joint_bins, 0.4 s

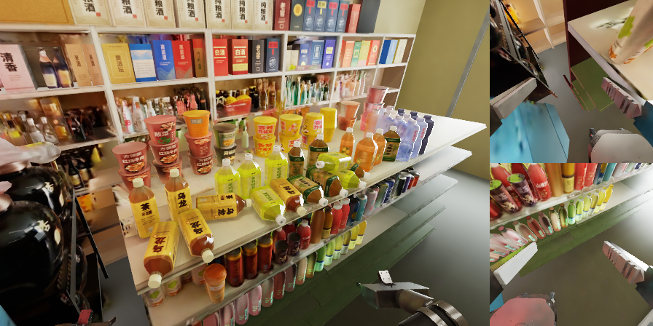R joints 110 -90 71 83 -11 -58 -157, 537 -427 -86, 73 -2 -68, -1 -100 2, 78. L joints -80 -90 106 -97 22 43 -25, 505 436 -160, 73 2 -68, 1 -100 -2, 78. Torso joints 254. Base. Camera 68 0 604, 89 -4 -46, -4 -100 0

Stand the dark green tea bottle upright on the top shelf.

128 128 128 128 128 128 128 253 128 128 128 128 128 128 128 254 128 143 121 134
